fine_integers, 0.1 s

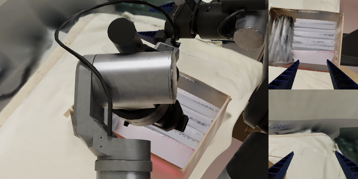R 439 -215 120, 96 15 -26, 15 -99 -1, 103. L 240 78 179, 7 -51 -86, -99 -10 -2, 71. Camera 37 483 795, 34 -55 -76, -85 -53 0
43883,-21451,12047,-24079,-1650,-18504,10340,23995,7836,17890,20221,-18418,5800,7110

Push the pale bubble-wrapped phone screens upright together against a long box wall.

43883,-21451,12047,-24079,-1650,-18504,10340,23471,7289,17787,19803,-18775,5506,7018
